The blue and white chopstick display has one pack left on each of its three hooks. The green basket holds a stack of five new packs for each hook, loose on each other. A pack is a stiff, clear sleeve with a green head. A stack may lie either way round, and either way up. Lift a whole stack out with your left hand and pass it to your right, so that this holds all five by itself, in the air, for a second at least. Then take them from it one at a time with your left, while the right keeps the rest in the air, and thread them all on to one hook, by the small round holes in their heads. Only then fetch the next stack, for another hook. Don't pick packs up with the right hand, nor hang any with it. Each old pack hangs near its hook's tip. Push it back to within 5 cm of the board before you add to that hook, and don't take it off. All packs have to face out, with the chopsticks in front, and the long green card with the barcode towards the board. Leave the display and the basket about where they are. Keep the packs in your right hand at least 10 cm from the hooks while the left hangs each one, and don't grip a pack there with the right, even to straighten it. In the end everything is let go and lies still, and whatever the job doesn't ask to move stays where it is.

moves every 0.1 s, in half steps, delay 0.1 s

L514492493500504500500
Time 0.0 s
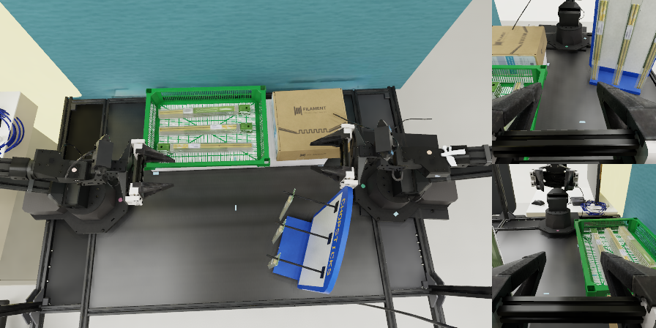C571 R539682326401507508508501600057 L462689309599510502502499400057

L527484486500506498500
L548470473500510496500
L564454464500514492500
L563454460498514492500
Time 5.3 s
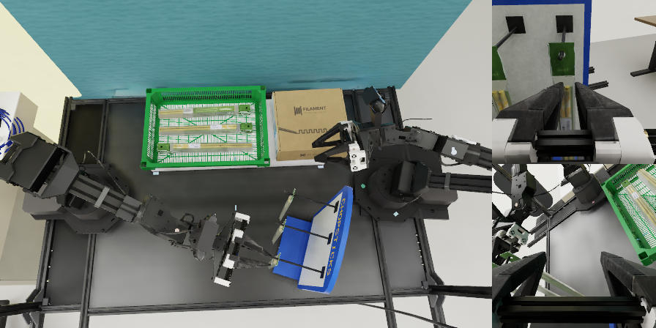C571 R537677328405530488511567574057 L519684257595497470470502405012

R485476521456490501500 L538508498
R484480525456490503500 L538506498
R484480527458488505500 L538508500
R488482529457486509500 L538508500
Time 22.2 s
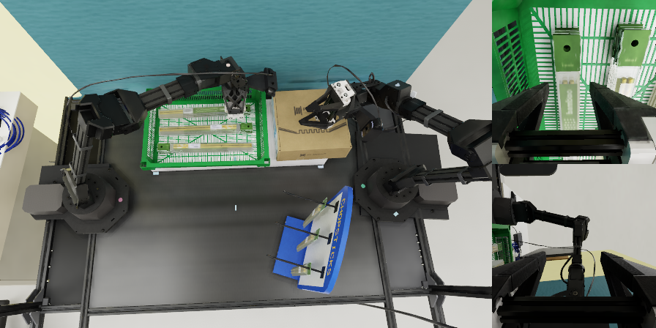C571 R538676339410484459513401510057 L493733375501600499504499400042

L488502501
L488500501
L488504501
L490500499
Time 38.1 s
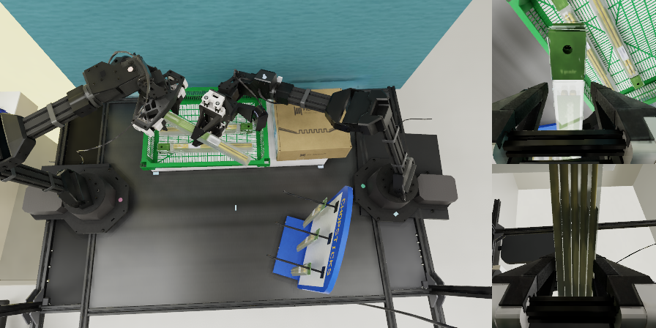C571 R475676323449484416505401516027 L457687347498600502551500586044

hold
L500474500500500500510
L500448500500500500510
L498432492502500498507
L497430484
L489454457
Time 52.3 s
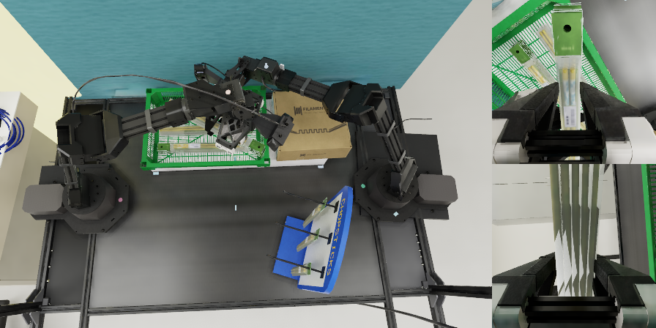C571 R472702343456516412511599513028 L497696335501600498450498413021

R500502500500500500494
R500502500500500500495
R500500500500500500507
L500502500500500500519
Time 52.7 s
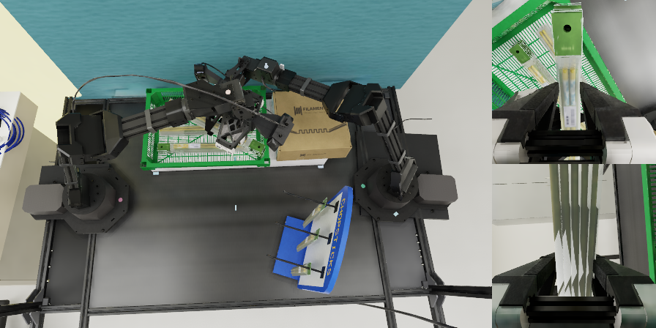C571 R472702343456516412511599513027 L497696335501600498450498413021

L500500500500500500519
L500500498500500500516
hold
hold
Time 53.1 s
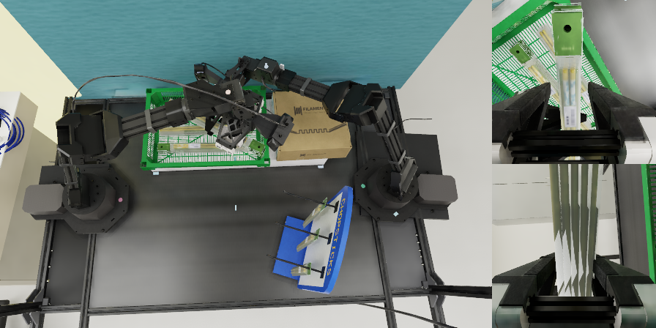C571 R472702343456516412511599513027 L497696336501600498450499413038

hold
hold
L500498500
L500496500
hold
L502496498
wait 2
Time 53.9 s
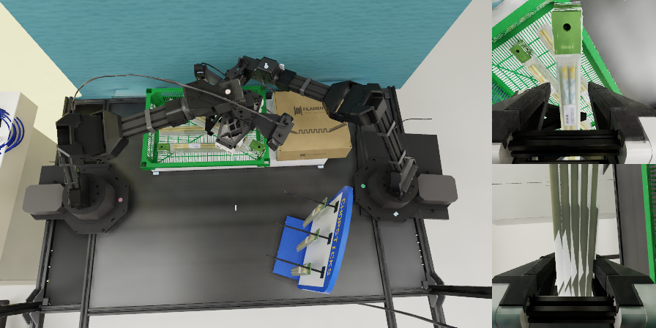C571 R472702343456516412511599513027 L497696336501600498450499413038

hold
hold
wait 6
L500500498500502500462
L498498500500500500462
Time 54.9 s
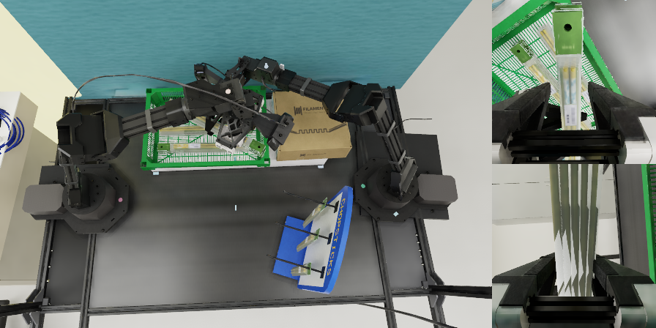C571 R472702343456516412511599513027 L497696336501600498450499413026

L500500500500500500475
L498502500500500500480
L500502498500502500480
L500500498500500500480
R498500500500500500522
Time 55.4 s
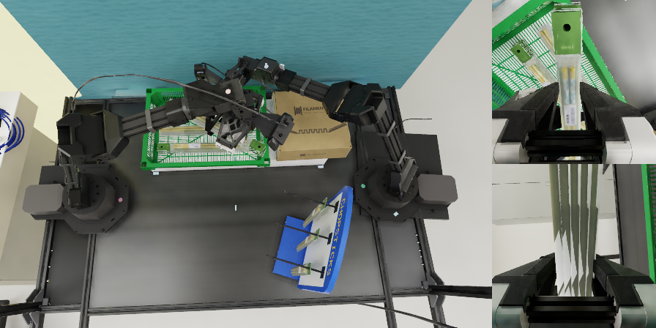C571 R472702343456516412511599513027 L497696336501600498450499413021

R500500500500500500522
R500500500500500500514
hold
hold
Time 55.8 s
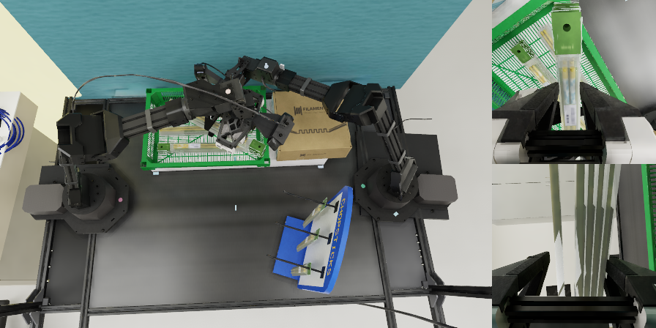C571 R472702343456516412511599512049 L497696336501600498450499413021

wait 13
R498500500500500500495
R500500500500500500495
R500500500500500500494
R500500500500500500494
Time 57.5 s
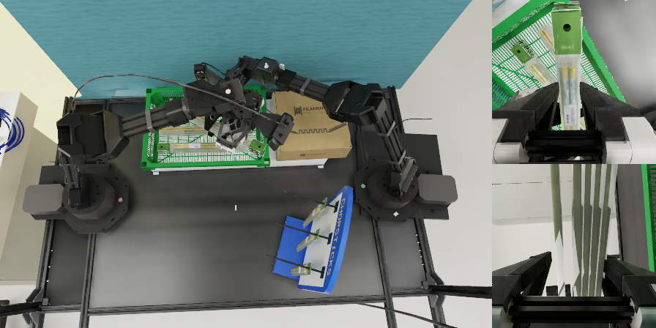C571 R472701343456516412511599513043 L497696336501600498450499413021

R500502502500502500494
R500500500500500500494
R500500498500500500494
R500502500500500500494
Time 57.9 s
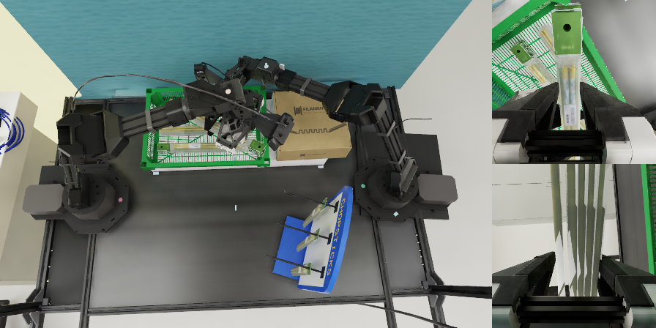C571 R471702343456516412511599513035 L497696336501600498450499413021

R500502502500500500494
R500498500500500500494
R500500500500500500494
R500498500500500500494
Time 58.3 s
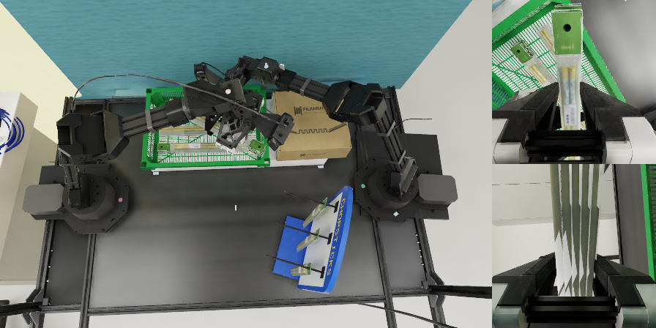C571 R471702343456517412511599513028 L497696336501600498450499413021

R500498500500500500494
R500500502500500500495
R500500500500500500495
R500500500500500500507 L500500502500500500519
L500500502500500500519
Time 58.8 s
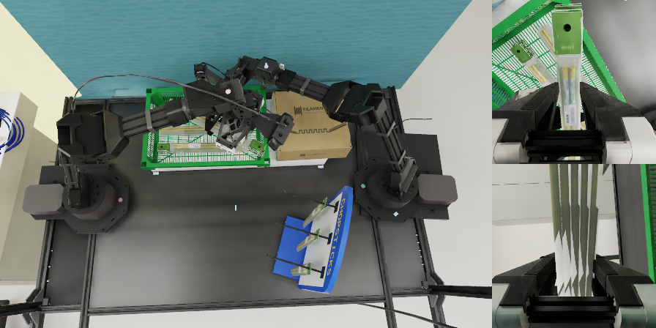C571 R471702343456517412511599513027 L497696336501600498450499413023

L500500500500500500516
hold
hold
hold
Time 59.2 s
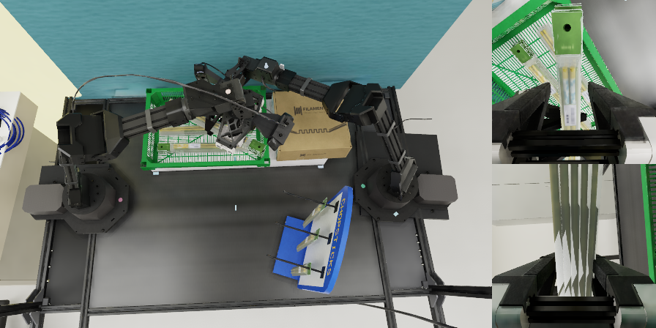C571 R471702343456516412511599513027 L497696336501600498450499413038

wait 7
L500500500500500500462
L498500500500500500462
L500500500500500500475
L498500500500500500480
